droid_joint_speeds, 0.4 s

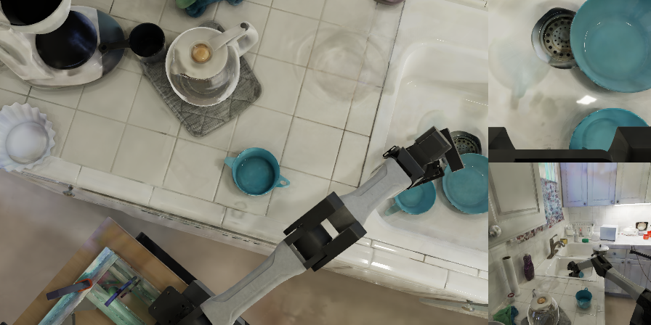R joints -11 167 134 -30 9 17, 571 -127 -155, 40 -24 -89, -50 -87 1, 37. Camera 148 -1 1252, 14 12 -98, 66 -75 0

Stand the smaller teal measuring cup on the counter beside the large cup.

[0.00, 0.00, 0.01, 0.00, 0.00, 0.00, 0.49]
